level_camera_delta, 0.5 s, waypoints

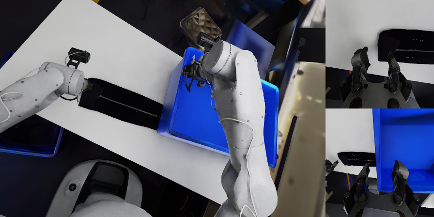R 280 566 235, 5 97 24, 97 1 -24, 66. L -121 773 231, 6 97 25, 98 -1 -21, 51. Camera 857, 28 94 18, 96 -29 0

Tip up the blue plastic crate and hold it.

R491511507496501500499 L502506501495499503499
